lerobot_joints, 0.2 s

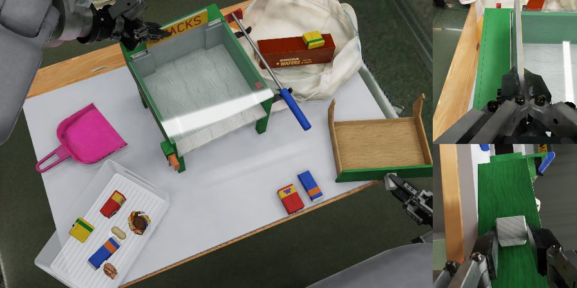R joints 68 -48 -145 75 -71 24 67, 253 -415 38, 91 41 0, 0 0 100, 32. L joints -26 -74 72 -44 -64 8 56, 670 -69 210, 8 -77 -63, -99 -10 0, 5. Camera 107 48 979, 36 -14 -92, -37 -93 0
{"right_j1.pos": 68.1, "right_j2.pos": -47.5, "right_j3.pos": -144.8, "right_j4.pos": 75.4, "right_j5.pos": -70.7, "right_j6.pos": 23.8, "right_j7.pos": 67.3, "right_grip.pos": 36, "left_j1.pos": -26.0, "left_j2.pos": -74.4, "left_j3.pos": 71.5, "left_j4.pos": -44.1, "left_j5.pos": -64.0, "left_j6.pos": 8.0, "left_j7.pos": 56.2, "left_grip.pos": 6}

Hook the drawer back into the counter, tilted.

{"right_j1.pos": 68.0, "right_j2.pos": -47.5, "right_j3.pos": -144.8, "right_j4.pos": 75.5, "right_j5.pos": -70.6, "right_j6.pos": 23.8, "right_j7.pos": 67.1, "right_grip.pos": 0, "left_j1.pos": -24.3, "left_j2.pos": -74.7, "left_j3.pos": 69.4, "left_j4.pos": -43.3, "left_j5.pos": -61.3, "left_j6.pos": 8.2, "left_j7.pos": 56.5, "left_grip.pos": 0}
